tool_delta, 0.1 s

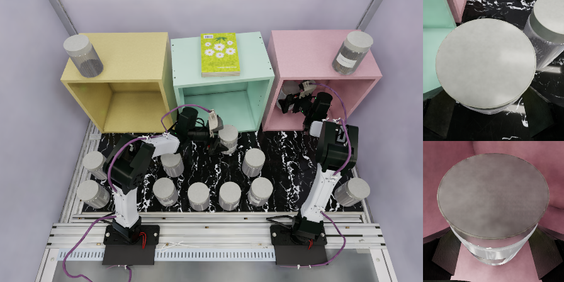R 339 872 716, -41 18 89, 91 3 42, 81. L 48 879 500, 95 29 10, 11 -1 -99, 81. Camera 974, -1 87 49, 100 1 0

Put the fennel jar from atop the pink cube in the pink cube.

R504500499500501499468 L498504498499500499468
